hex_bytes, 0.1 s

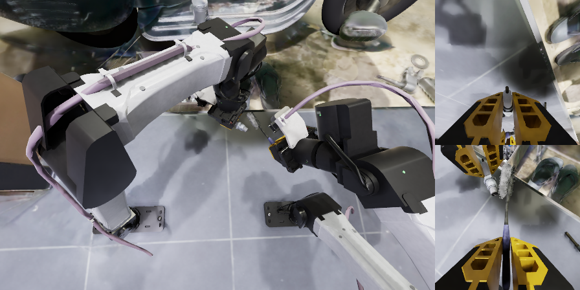R 164 435 128, -33 86 39, 79 2 61, 10. L 50 456 209, 17 98 -11, 54 0 84, 11. Camera 734, 2 96 28, 100 -2 0

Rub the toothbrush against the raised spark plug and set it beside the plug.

7EF8067F883580C78FFFF8107E68168378078E7FFF
